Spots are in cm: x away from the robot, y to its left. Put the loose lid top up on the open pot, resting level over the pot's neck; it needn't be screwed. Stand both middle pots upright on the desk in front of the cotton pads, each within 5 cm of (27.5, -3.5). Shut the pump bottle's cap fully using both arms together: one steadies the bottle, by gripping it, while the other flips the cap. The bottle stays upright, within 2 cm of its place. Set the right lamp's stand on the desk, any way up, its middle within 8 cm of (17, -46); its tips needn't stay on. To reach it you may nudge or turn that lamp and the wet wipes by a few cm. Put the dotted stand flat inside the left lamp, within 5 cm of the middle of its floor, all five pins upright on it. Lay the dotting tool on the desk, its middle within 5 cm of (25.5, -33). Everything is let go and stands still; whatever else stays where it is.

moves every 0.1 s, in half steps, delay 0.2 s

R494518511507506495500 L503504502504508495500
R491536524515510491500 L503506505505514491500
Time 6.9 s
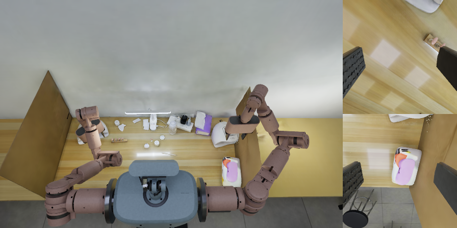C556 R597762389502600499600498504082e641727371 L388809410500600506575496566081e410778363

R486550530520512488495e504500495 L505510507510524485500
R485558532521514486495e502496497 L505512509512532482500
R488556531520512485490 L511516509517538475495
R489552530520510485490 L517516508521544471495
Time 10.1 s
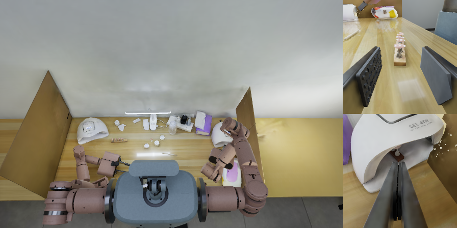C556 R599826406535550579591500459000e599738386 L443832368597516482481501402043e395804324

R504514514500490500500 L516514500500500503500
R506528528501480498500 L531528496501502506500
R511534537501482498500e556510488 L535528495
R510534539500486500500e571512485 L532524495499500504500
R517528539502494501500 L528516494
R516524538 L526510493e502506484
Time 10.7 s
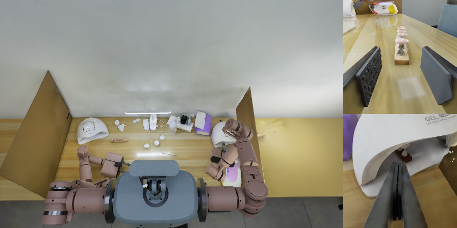C556 R600832413525550583596500472000e605739385 L449837367596518481481500402043e397804322

R507520533e538506487 L525506494500500500495e497506485
R496516530e540510485 L523506493500502500495
R489508520 L514504496500500500490
R480502512 L504500498500500500490
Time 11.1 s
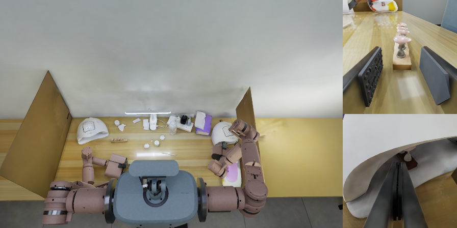C556 R601837420524550584596499473000e611740383 L454839366596519481481500402039e398805320

R474500510 L498500499500500500490
R471500510e498506499 L500500500500500500490e482502494
R476494501e502508497 L500500500500500500490e481504492
R483490489 L498502499500500500490
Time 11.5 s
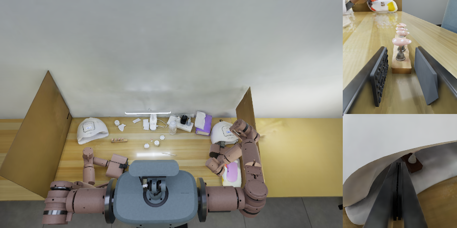C556 R598837422524550583596499472000e612741382 L455839366596519481481500402027e399805319

R491482470 L500500500500500500490
R496476456 L502500501500500500490
R515472461500508500532 L500500500500500500495
R534472470500516500532 L500500500500500500495e481502492
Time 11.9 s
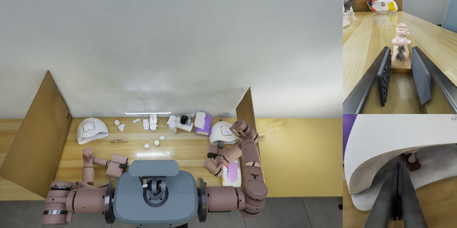C556 R595833418524549584596500472000e612742382 L455839366596519481481500402021e397805319

R522484485500510500513 L500500500500500500495e482502494
R507496495 L498502499500500500505
Re511502496
Re510500497
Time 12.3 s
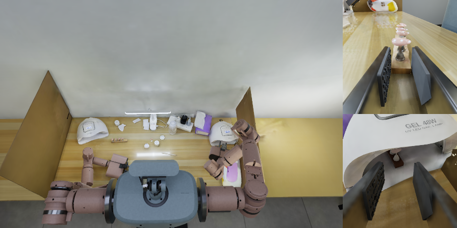C556 R598830414530549582594499466032e613742382 L454839366596519481481500402021e395805318

hold
hold
hold
hold
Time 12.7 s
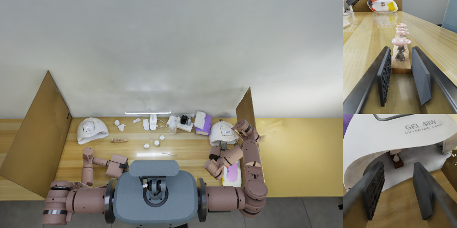C556 R599830414530549582594500466032e614742382 L455839366596519481481500402021e395805318

hold
R506510518499500502500 L496486502
R510522536 L490472503500496500500
R513522538 L467476512500484500500
R512518533500502500500 L444490519500472500500
R512518530 L422498525500462500500
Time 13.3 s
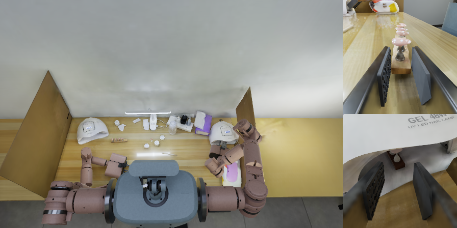C556 R600834419529551581594500466032e615742381 L452835368597519486486500401021e394806315

R511516531 L409500528500456500500
R506510518 L402500527500454500500
R503502505 L400500526500454500500
L399502527499454502500
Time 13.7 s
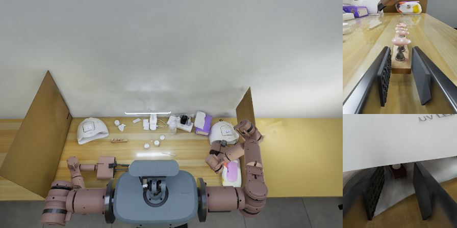C556 R602837423530551581594500465032e616741381 L437834372598519511511500401021e392807306

L399502527499454502500
L401500529500456500500
L401500529500456500500
L401500534500454500500
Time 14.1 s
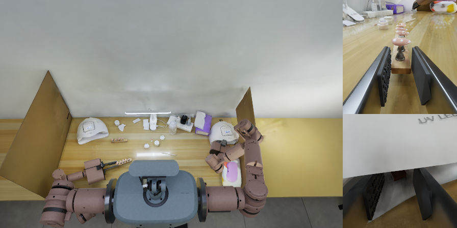C556 R602837424530550581594500465032e616741381 L414835379587519546547500411021e392807296

L403502538500454500500
L408500545500454500500
L410500549500456500500
L416500558500456500500
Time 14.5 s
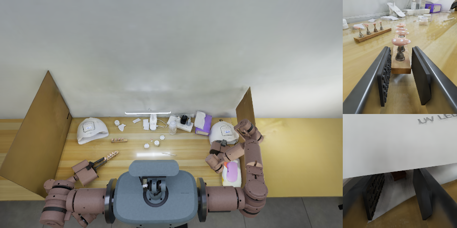C556 R602837424530550581594500465032e616741381 L394835387567520572573500432021e396806293

L422498566501458498500
L439498571501462498500
L447498573500464500500e547496550
L457496573500470500500
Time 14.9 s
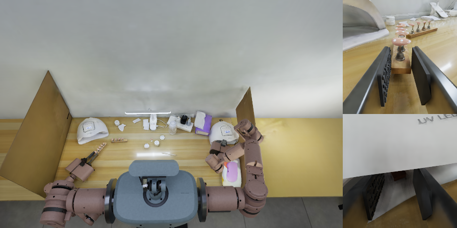C556 R602837424530550581594500465032e616741381 L378835400543520588590500457021e403806297

L464496571501474498500
L472496567501476498500
L478498564501478498500
L481498559502482501500
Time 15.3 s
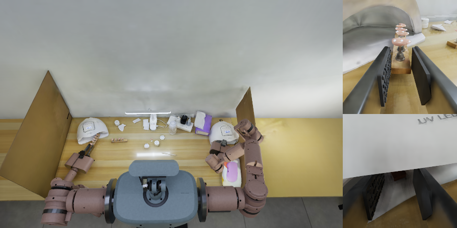C556 R602837424530550581594500465032e616741381 L370835413526520595596500474021e410805305

L482498555500484500500
L484498549501486498500
L488500544501488498500
L495508526500492500500
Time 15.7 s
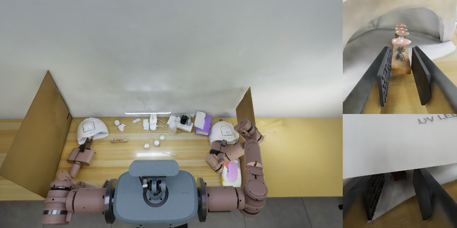C556 R602837424530550581594500465032e616741381 L365835424513520597599501487021e415803313

L499512512
L500510503e492504488
Le493504487
hold
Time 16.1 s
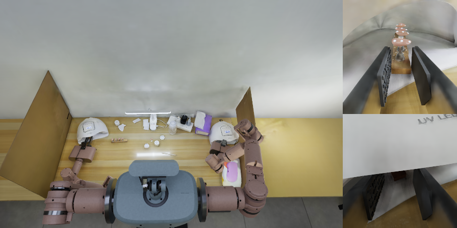C556 R602837424530550581594500465032e616741381 L364836429508519598600500492021e416802316

hold
hold
R503504510 L498500499500500500517
R506508518 L500500497500500500517
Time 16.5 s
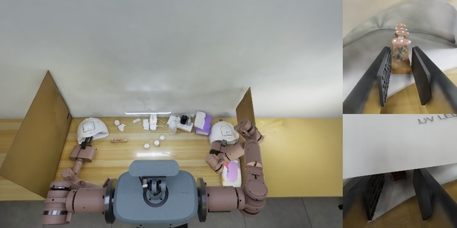C556 R602837424530550581594500465032e616741381 L364836429508519598600500492021e416802315

R508508519 L501498498500500500508
R506508515498498499500
R504508514498498499495 L499498479e494506472
R506506512500500500495 L497496459e494508457
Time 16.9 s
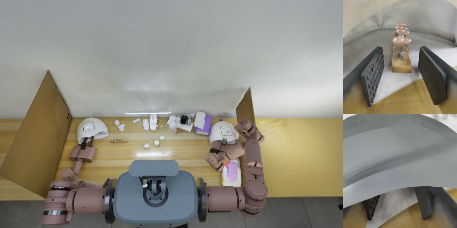C556 R603839427529551581594500466032e617741381 L364837429508519598600500492038e416803313

R504504508500500500490 L519494446498514499500
R502502501500500500490 L541488445495526496500
R500500500500500500490 L564482441492540497508
R500500500500500500490 L584476439494550498508
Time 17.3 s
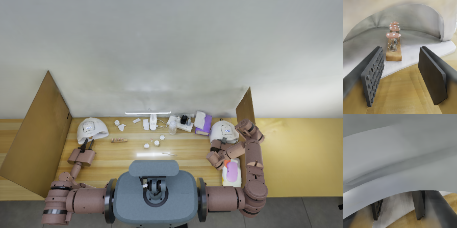C556 R603839429529550581594500467023e617740381 L368835420517520596598498483038e412804306

R500500500500500500490 L602476445493556502500
R500500500500500500495 L612476456491560505500
R501500498500500500495 L619478475491560511500
R500500500500500500495 L621480489492558517500
